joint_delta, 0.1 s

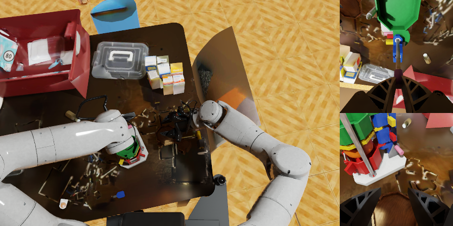R joints -19 -50 -9 -79 53 8 41, 447 1 106, 2 76 -65, 100 -6 -4, 43. L joints -49 -53 45 -126 0 16 -67, 413 179 291, 45 23 -86, -45 89 0, 14. Camera 69 -40 1194, 38 2 -92, 1 -100 -1

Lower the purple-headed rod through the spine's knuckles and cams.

R500500500500500500500499 L505498503500503504504496
